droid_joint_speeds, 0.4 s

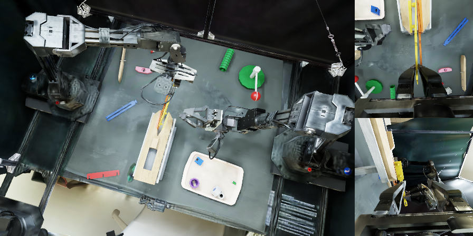R joints -8 20 52 165 86 95, 3 -8 188, -15 96 22, 4 -22 97, 60. L joints 21 16 -3 -13 81 115, 105 60 151, -24 -1 -97, 5 100 -2, 6. Camera -204 -40 936, 24 7 -97, 26 -97 0

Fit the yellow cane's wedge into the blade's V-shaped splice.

[0.00, 0.00, 0.00, 0.00, 0.00, 0.00, 0.01, 0.00, 0.01, 0.02, 0.00, -0.04, 0.01, 1.00]
